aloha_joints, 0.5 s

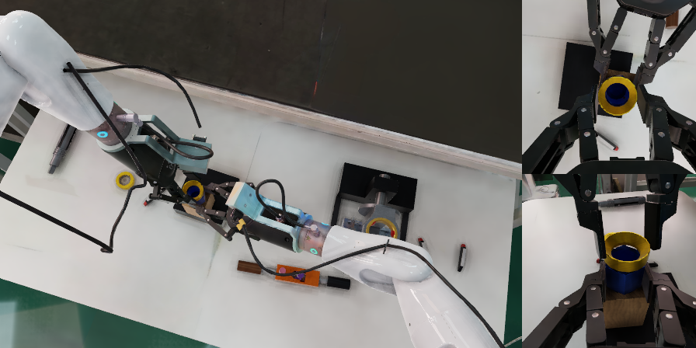R joints 66 -76 -66 41 -41 -46 -20, 456 179 121, 22 91 -34, 97 -23 0, 35. L joints -118 63 115 -36 49 80 -2, 459 188 157, 0 -33 -94, -100 -4 2, 41. Camera 232 5 931, 34 7 -94, 20 -98 0
[-2.059, 1.096, 2.009, -0.633, 0.860, 1.397, -0.033, 0.43, 1.151, -1.323, -1.154, 0.717, -0.711, -0.795, -0.343, 0.37]

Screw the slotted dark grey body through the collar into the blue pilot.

[-2.066, 1.087, 2.013, -0.668, 0.862, 1.379, -0.060, 0.55, 1.150, -1.323, -1.154, 0.717, -0.711, -0.795, -0.343, 0.00]
